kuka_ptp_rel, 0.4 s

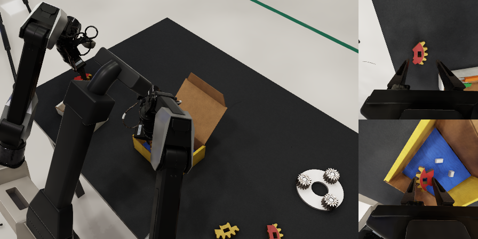R joints 54 125 -114 51 -25 9, 311 29 48, 16 13 -98, 64 -77 0, 39. L joints 36 99 -69 28 -23 33, 325 491 49, 20 -1 -98, -5 -100 0, 65. Camera -106 -516 964, 45 47 -76, 72 -69 0

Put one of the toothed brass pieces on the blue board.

R: PTP_REL {A1 -0.59, A2 0.29, A3 1.94, A4 -2.52, A5 0.24, A6 -0.50}
R: GRIP(13.4)
L: GRIP(64.2)
